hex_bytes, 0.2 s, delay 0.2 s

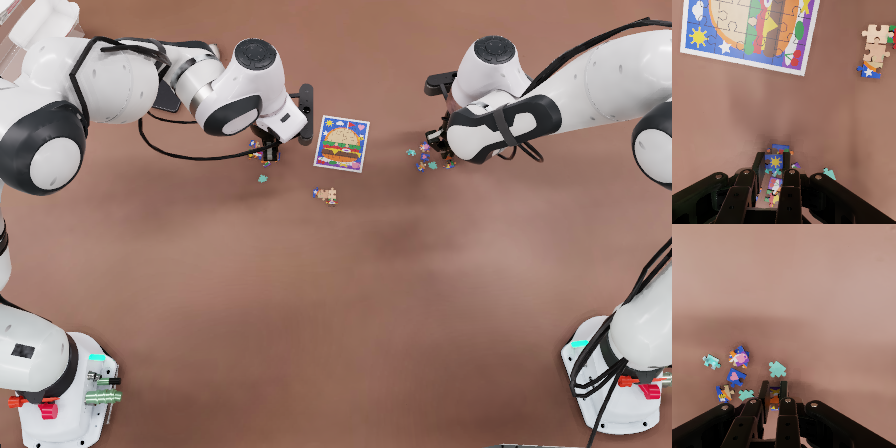R 245 1277 635, -7 100 -2, 97 7 25, 14. L -136 1276 641, 0 100 0, 3 0 -100, 17. Camera 1302, 0 94 34, 100 0 0

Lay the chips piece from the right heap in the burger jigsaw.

7F57AA7FC8097E6647D747E48197F27FB7F25C9CDA
